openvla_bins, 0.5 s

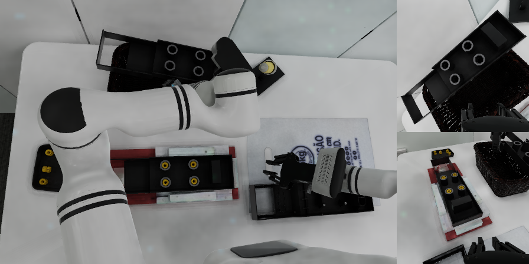R 184 93 786, -70 -4 71, 30 -92 25, 16. L -53 -82 723, -32 -11 94, 61 74 30, 45. Camera 858, 14 -22 -97

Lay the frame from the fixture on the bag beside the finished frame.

108 121 129 127 149 106 68 94 156 130 122 141 84 167
